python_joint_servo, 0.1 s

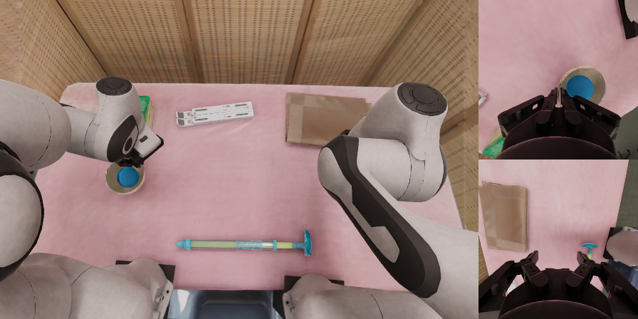R joints 3 -35 -5 -164 -4 129 42, 327 -260 224, 0 0 -100, -100 -8 0, 85. L joints -13 0 20 -157 17 147 71, 350 316 85, -17 14 -98, -82 53 22, 7. Camera 81 -10 878, 36 1 -93, 8 -100 2
right.servo_j([0.053, -0.606, -0.092, -2.857, -0.067, 2.254, 0.729])
right.gripper.move(0.085)
left.servo_j([-0.219, 0.003, 0.349, -2.738, 0.290, 2.573, 1.237])
left.gripper.move(0.007)

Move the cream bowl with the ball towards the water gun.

left.servo_j([-0.337, -0.039, 0.233, -2.746, 0.179, 2.514, 1.101])
left.gripper.move(0.000)
